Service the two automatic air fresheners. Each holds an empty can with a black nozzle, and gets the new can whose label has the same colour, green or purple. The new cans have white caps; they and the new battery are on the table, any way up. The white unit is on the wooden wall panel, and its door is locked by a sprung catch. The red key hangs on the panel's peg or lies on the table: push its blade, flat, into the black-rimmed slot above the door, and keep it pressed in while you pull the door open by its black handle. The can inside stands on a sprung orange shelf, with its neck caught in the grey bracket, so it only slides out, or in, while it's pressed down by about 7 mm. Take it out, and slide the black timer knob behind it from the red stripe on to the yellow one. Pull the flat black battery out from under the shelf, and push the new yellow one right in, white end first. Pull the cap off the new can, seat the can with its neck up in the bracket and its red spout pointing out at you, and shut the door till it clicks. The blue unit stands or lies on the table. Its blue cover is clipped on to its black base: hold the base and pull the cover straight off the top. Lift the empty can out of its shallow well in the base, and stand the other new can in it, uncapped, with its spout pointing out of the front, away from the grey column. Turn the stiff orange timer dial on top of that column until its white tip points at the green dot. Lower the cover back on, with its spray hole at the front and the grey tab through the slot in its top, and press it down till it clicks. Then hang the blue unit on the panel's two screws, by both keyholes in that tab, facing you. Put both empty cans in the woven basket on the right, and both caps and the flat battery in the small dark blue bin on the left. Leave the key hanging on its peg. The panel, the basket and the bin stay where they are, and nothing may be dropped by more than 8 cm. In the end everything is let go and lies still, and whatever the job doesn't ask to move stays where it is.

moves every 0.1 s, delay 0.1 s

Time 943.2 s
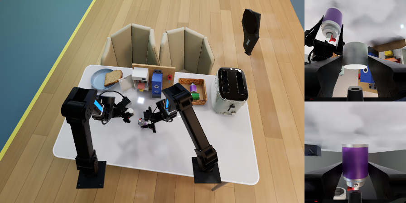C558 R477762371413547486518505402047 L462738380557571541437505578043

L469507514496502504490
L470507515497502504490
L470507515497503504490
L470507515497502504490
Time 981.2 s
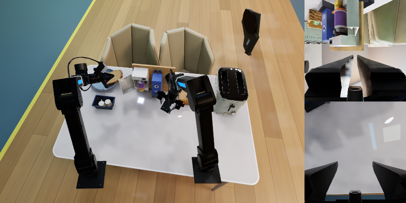C558 R519737389477597496586518453069 L438709427576540551445498583007

L501531509504509493500
L501520505503507495500
L500517506504506495493
L501519509505506495493
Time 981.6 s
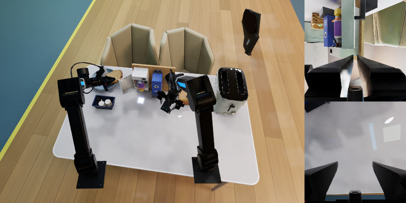C558 R519737389477597496586518453069 L437721431583532546452499588000

L502524507503506495500
L502520505502505495500
L502508503502504496500
L507503503502503497500
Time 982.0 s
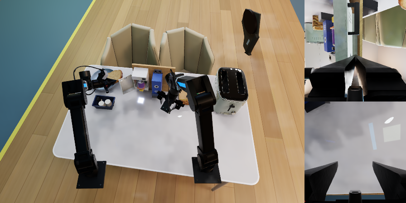C558 R519737389477597496586518453069 L437730433586528543456499590000

L510500503501502498500
L511500504
L511501503
L509502503
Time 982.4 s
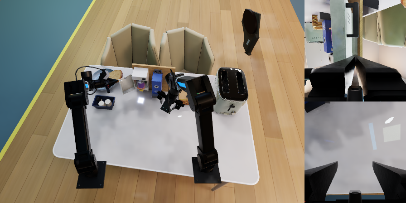C558 R519737389477597496586518453069 L441731435587526542457498590000

L508502503
L507502504
L507502504
L504501502
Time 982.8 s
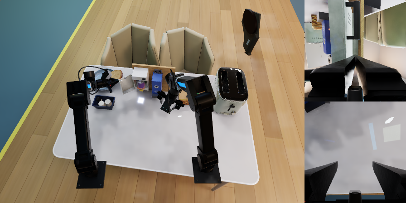C558 R519737389477597496586518453069 L443732436587526542457498590000

L502500500
hold
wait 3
L507500488500498499500
L513501477500495499500
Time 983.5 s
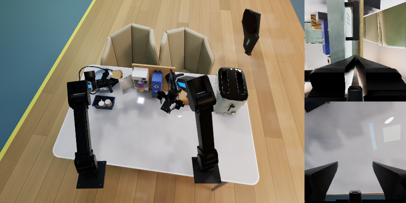C558 R519737389477597496586518453069 L444733434587526543456500590000

L517498475501489499500
L518493478503485500500
L520491482503483500500
L522491484503482499500
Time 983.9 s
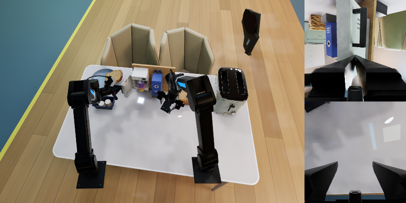C558 R519737389477597496586518453069 L451735423578527556441501581000

L525491488503481499500
L527492491503481499500
L529491497503480499500
L529491501502480499500
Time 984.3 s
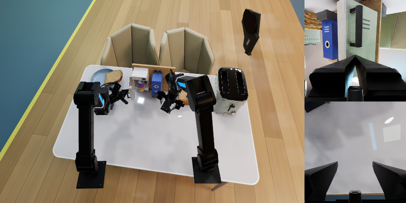C558 R519737389477597496586518453069 L460735418565527571426500568000

L529491506502480499500
L528491509502479499500
L525492513502480499500
L520492515502482499500
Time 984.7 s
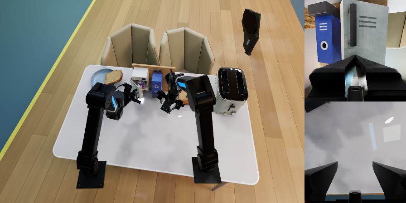C558 R519737389477597496586518453069 L475733420544526586411500546000

L511495513501486499500
L506500511500488500500
L505500511500491500500
L505499511500492500500
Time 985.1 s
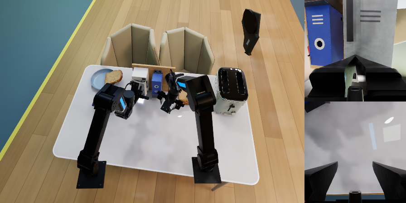C558 R519737389477597496586518453069 L480732424531525592405500532000

L504499507500495500500
L502499506500496500500
L502499506
L503499507
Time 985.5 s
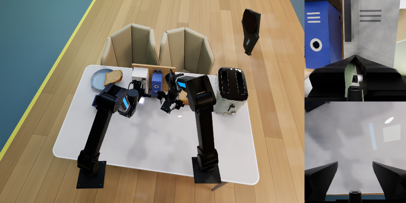C558 R519737389477597496586518453069 L482732427527525593404500528000

L502499505
L500499505
L500499507
L499498506
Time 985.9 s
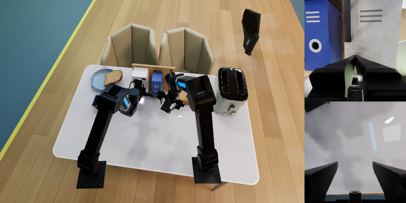C558 R519737389477597496586518453069 L483733428527526593404500528000

L499496505
L498494505
L498494505
L498494505
L498494505
L498495505
L498494505
L498494505
L495494491
L492495476501500500500
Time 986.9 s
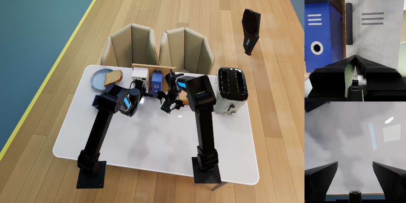C558 R519737389477597496586518453069 L483734427527527592404500529000

L493494477
L485489482499504502521
L477486481497508503521
L476488484497508504514
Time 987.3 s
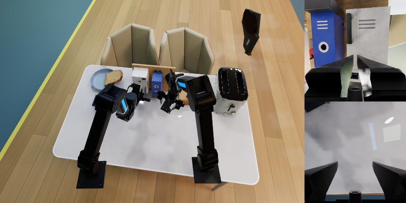C558 R519737389477597496586518453069 L477732418532531590406499534019

L475492483496509505523
L475492480494512506522
L476491482495512505511
L474492482495511505522
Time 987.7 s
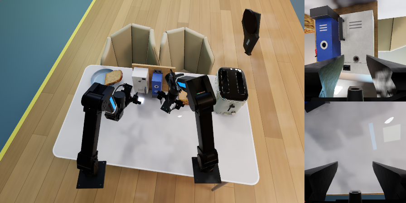C558 R519737389477597496586518453069 L468730412538538584410497543041

L476494479494512506521
L478493481494511505511
L486496488497507504500
L490498489497506503522
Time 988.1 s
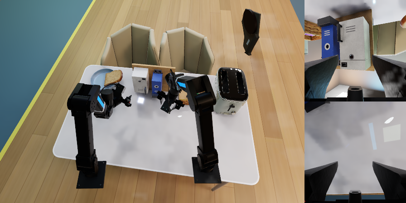C558 R519737389477597496586518453069 L457728406545547576416495553062

L490497489497507503521
L488494490498506503511
L490496491499505502500
L493496492499504502500
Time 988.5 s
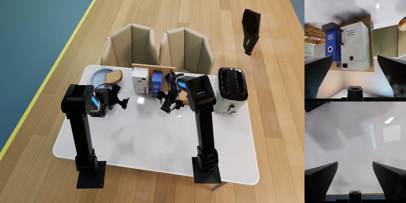C558 R519737389477597496586518453070 L453727403549551571419495559083

L495496493499504502500
L494496495499504501500
L494496495499504501500
L495495495500503501500
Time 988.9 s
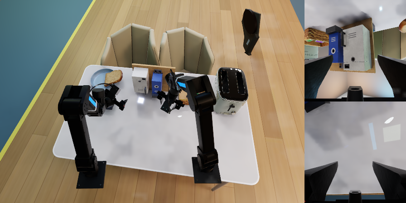C558 R519737389477597496586518453070 L450727400551554567422496562083

L497495497501503501500
L499496498
L500496499
L501495500
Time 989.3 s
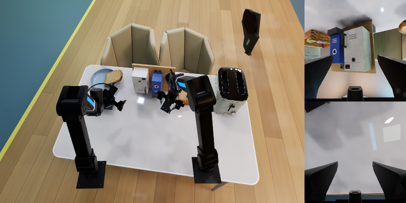C558 R519737389477597496586518453070 L449727399551555566423496564083

L500496500
L500496500
L500497500
L500498500
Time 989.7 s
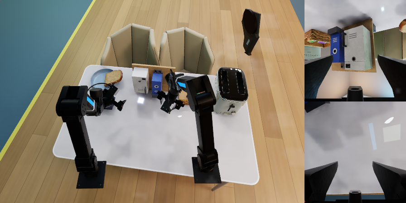C558 R519737389477597496586518453070 L450726400552554566423495564083

hold
hold
hold
hold
